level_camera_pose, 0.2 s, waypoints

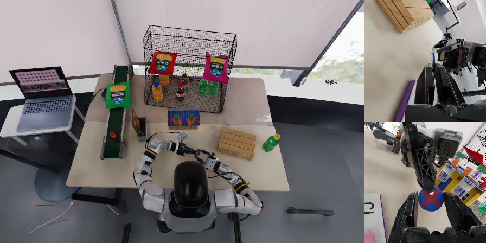R 100 1017 411, -81 10 58, 46 -51 72, 34. L 82 1016 420, 95 31 -9, 18 -75 -64, 3. Camera 1126, 2 86 51, 100 -2 0
R525754353419510558546449572034 L521754355595531491518425436003

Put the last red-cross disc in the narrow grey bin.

R525754353419509558546449572046 L521754355595531490517425436000
